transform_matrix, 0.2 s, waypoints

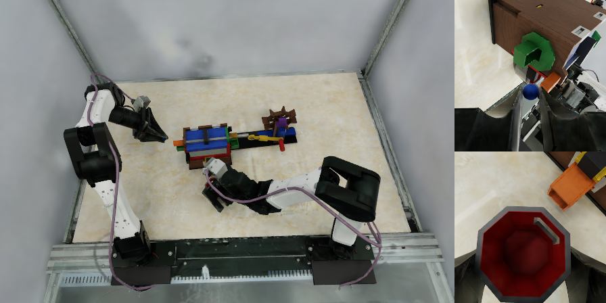R 197 70 46, 51 64 -57, 78 -62 0, 76. L 353 245 149, 4 -76 -65, 22 -62 75, 17. Camera -194 7 963, 51 2 -86, -2 -100 -4
right matrix: 0.350 0.783 0.514 0.197 0.447 -0.622 0.643 0.070 0.823 0.005 -0.568 0.046; gripper: 0.076
left matrix: 0.975 0.219 0.044 0.353 0.174 -0.624 -0.762 0.245 -0.139 0.750 -0.646 0.149; gripper: 0.017

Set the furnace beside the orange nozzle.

right matrix: 0.321 0.778 0.541 0.205 0.378 -0.628 0.680 0.090 0.869 -0.014 -0.495 0.063; gripper: 0.036
left matrix: 0.974 0.221 0.041 0.350 0.167 -0.589 -0.790 0.239 -0.151 0.777 -0.611 0.157; gripper: 0.000
